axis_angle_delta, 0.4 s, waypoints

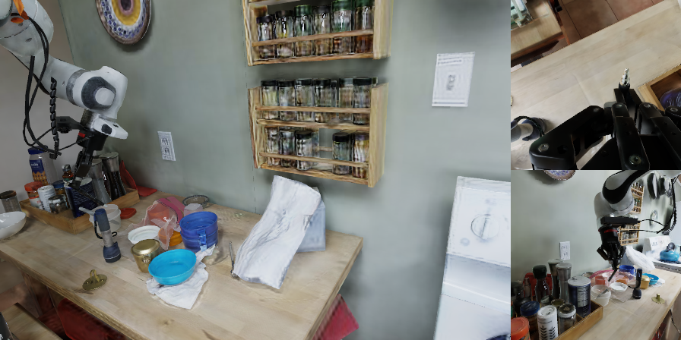R 385 321 191, -46 22 -86, 45 89 -1, 10. Camera -57 -631 517, 77 54 -34, 55 -83 -8

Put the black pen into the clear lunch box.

position: 1.2 1.1 0.8; rotation: 0.45 0.86 0.23 9.0; gripper: 0.0
